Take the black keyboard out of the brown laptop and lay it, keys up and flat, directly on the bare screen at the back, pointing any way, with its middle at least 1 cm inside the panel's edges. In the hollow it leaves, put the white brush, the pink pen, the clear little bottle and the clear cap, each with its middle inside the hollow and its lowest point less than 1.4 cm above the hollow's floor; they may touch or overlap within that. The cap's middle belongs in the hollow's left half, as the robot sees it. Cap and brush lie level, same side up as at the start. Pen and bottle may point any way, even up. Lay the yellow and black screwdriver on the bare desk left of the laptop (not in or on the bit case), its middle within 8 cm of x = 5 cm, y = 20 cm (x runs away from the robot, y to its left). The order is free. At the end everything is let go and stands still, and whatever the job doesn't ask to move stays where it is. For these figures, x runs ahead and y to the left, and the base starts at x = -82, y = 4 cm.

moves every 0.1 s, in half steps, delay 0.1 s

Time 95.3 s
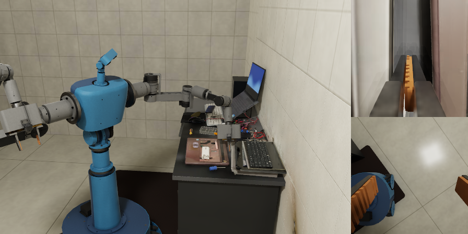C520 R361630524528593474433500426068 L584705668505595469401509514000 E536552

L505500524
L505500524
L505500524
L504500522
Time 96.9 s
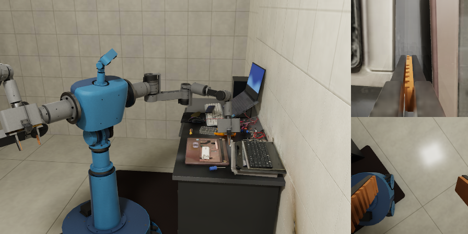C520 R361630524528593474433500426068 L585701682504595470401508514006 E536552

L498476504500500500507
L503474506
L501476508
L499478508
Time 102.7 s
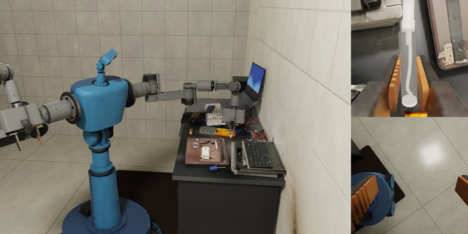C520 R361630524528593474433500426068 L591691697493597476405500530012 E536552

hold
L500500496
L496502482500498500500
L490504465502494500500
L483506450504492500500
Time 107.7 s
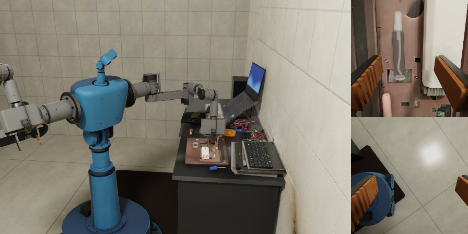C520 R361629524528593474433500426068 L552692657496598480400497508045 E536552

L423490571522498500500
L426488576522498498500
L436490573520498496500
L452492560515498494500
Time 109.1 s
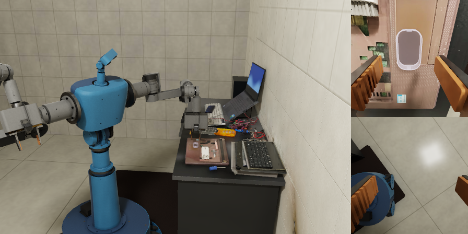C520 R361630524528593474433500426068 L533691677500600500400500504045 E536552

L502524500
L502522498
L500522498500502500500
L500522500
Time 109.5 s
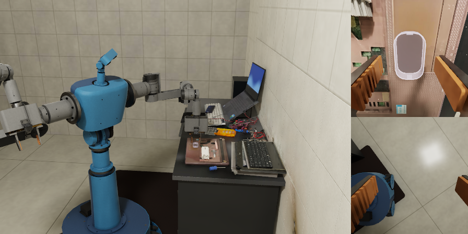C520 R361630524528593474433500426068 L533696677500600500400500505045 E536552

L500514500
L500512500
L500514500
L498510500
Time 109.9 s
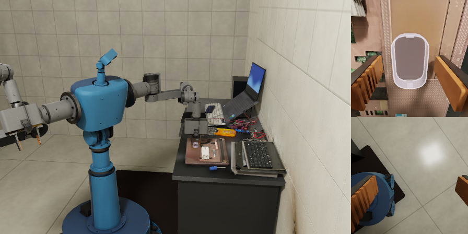C520 R361630524528593474433500426068 L533699677500600500400500506045 E536552

L500508500
L500510500
L500506500500502500495
L500502500500502500495
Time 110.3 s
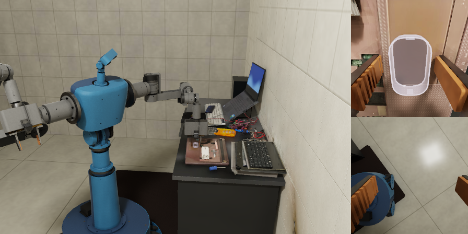C520 R361630524528593474433500426068 L533701677500600500400500506043 E536552

L500500500500500500492
L500500500500500500492
L500500500500500500492
L498500500500500500492
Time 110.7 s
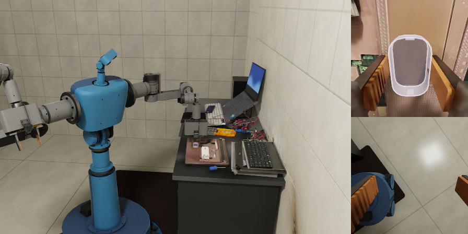C520 R361630524528593474433500426068 L533701677500600500400500506031 E536552

L498500500500500500492
L500500500500500500492
L500500500500500500495
L500500500500500500506
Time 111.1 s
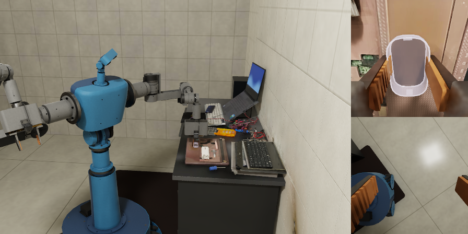C520 R361630524528593474433500426068 L533701677500600500400500506029 E536552

L500492500
L500484500
L500480500
L500480500
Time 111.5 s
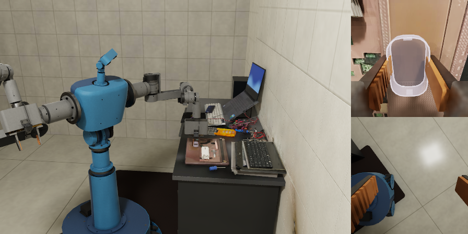C520 R361630524528593474433500426068 L533699677500600500400500506029 E536552

L500480500
L500480500
L500490500
hold
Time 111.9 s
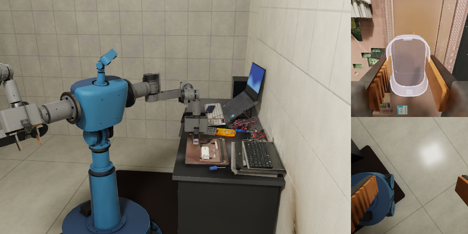C520 R361630524528593474433500426068 L533695677500600500400500506029 E536552

hold
hold
L521500506
L567504521500502502500
L596508536
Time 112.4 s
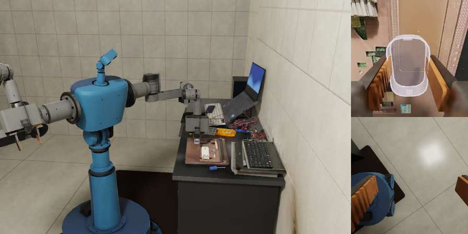C520 R361630524528593474433500426068 L540695678500600499400500508029 E536552

L578508534500500500500
L534504516
L506500503
hold
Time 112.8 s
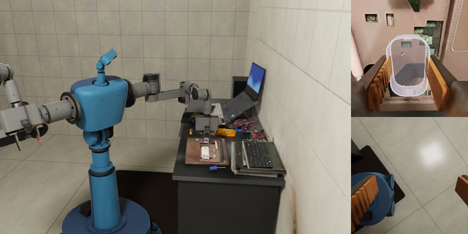C520 R361630524528593474433500426068 L550696683500600500400500507029 E536552

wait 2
L500512500
L500522500
L500524502
L500522502
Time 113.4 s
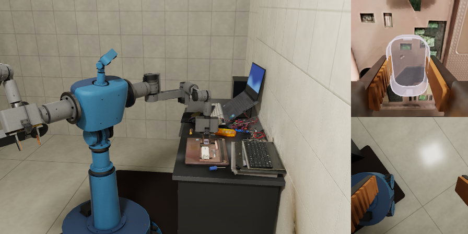C520 R361630524528593474433500426068 L550699683499600500400500507029 E536552

L500518500
L500514500
L500506500500500500514
L500502500500500500511
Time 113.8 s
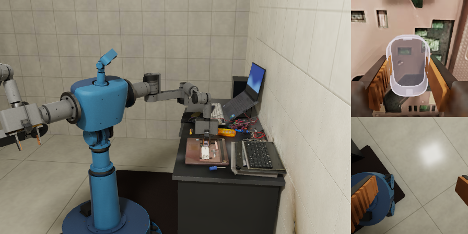C520 R361630524528593474433500426068 L550702683499600500400500507033 E536552

hold
hold
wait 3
L502488500
L502478500
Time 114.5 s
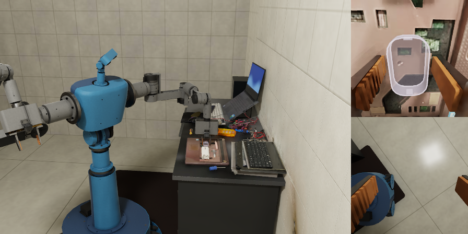C520 R361630524528593474433500426068 L550702683499600500400499508040 E536552

L504476500500500500528
L508476499500500500528
L510476499500500500507
L510476499
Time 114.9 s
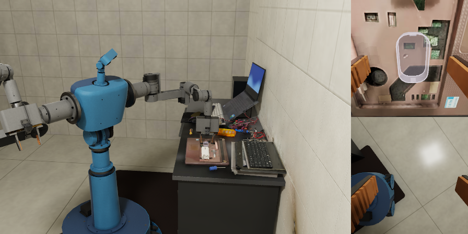C520 R361630524528593474433500426068 L551697683499600500400499508068 E536552

L510476499
L510476499
L510476497
L510476499
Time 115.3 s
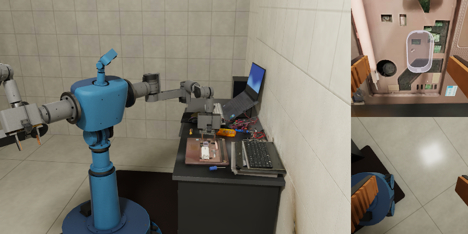C520 R361630524528593474433500426068 L553692683499600500400499508068 E536552

L510476499
L510476499
L510476499
L510476499
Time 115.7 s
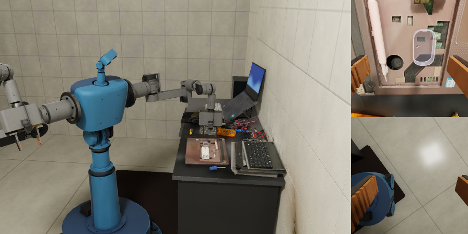C520 R361630524528593474433500426068 L555687683499600500400499508068 E536552

L510478499
L510478499
L510476499
L510476499
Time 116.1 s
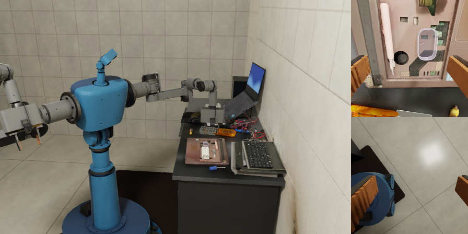C520 R361630524528593474433500426068 L557682683499600500400499508068 E536552

L506486499
L502496498
hold
hold
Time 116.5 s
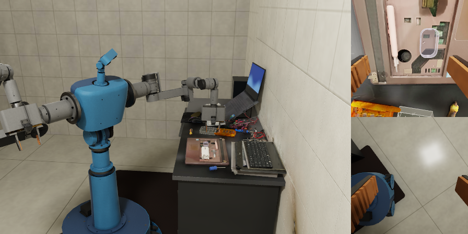C520 R361630524528593474433500426068 L558680682499600500400500508068 E536552

hold
hold
hold
hold
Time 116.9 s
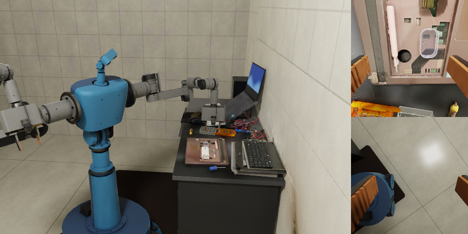C520 R361630524528593474433500426068 L558680682499600500400499508068 E536552

hold
hold
hold
hold
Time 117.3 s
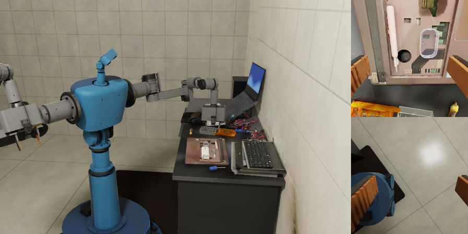C520 R361630524528593474433500426068 L558680682499600500400499508068 E536552

hold
hold
hold
hold
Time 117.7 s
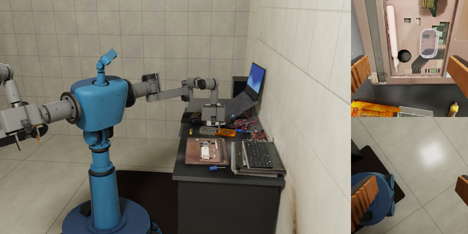C520 R361630524528593474433500426068 L558680682499600500400499508068 E536552

done
